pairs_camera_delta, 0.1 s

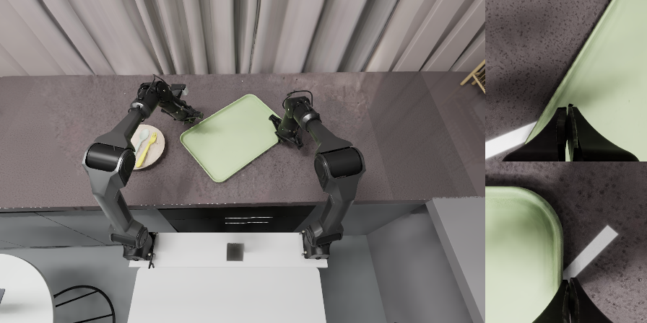R 151 -80 972, -7 38 92, 65 72 -25, 0. L -190 -153 953, 30 22 93, 92 19 -34, 0. Camera 829, 1 -49 -87

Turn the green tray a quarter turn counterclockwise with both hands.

R: position x=+0 y=+0 z=+0 rotation rx=+0.1 ry=+0.0 rz=+0.1 | L: position x=-23 y=-23 z=+11 rotation rx=+0.0 ry=+0.5 rz=-4.3
